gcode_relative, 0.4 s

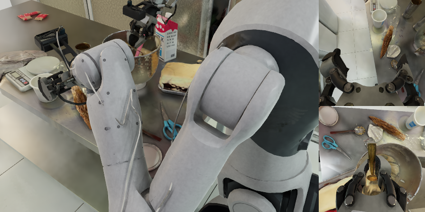R 462 -54 223, 10 61 -79, 99 -1 12, 14. L 458 246 247, 82 -12 -56, -14 -99 0, 121. Camera -102 600 677, 43 -62 -65, -82 -57 0

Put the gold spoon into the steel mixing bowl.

T1 G91 G1 X5.8 Y-7.0 Z-20.7 A2.8 B0.4 C-0.5 S0.0
